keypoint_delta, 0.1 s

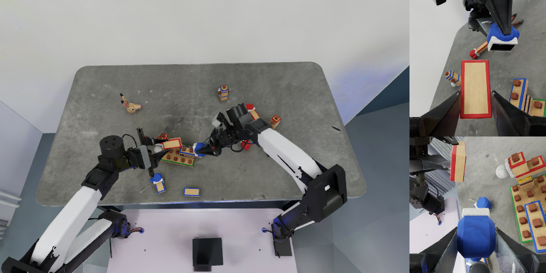R -13 716 338, -85 50 -15, 19 56 80, 34. L -128 689 340, 79 33 52, 18 68 -71, 31. Camera 918, 0 88 48, 100 0 0

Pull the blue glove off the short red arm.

R516518491511534543500492491 L500500500495479522506520479
